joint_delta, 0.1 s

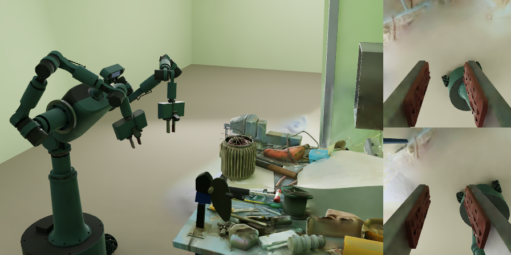R joints 97 89 111 87 1 48 42, 622 -128 188, 6 27 -96, -45 -85 -27, 27. L joints -84 84 21 -79 -133 75 -41, 688 113 182, 3 -17 -99, -37 -92 14, 27. Base. Camera 1498 -1592 884, -35 87 -34, 93 38 0

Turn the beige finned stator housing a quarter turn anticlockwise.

R513611498362498611577499 L500574487643482575572499 B500500500
